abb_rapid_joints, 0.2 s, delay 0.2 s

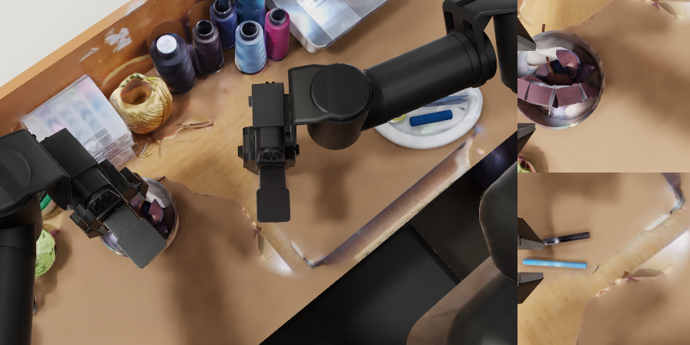R joints -45 -18 80 -94 45 21 86, 345 29 62, 0 0 -100, 60 80 0, 23. L joints -66 53 -79 -83 -33 -52 -68, 418 264 132, 0 0 -100, -9 100 0, 69. Camera 152 205 965, 21 -17 -96, -63 -78 0
T_ROB_R: MoveAbsJ [-45.2,-17.5,79.6,-94.1,45.0,20.8,85.5], vmax, fine, tool0;
T_ROB_R: g_MoveTo 23.2;
T_ROB_L: MoveAbsJ [-65.9,52.9,-79.2,-83.3,-33.3,-52.2,-68.4], vmax, fine, tool0;
T_ROB_L: g_MoveTo 69.0;

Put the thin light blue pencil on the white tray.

T_ROB_R: MoveAbsJ [-45.4,-16.4,80.7,-93.9,44.8,24.8,85.4], vmax, fine, tool0;
T_ROB_R: g_MoveTo 23.8;
T_ROB_L: g_MoveTo 69.4;
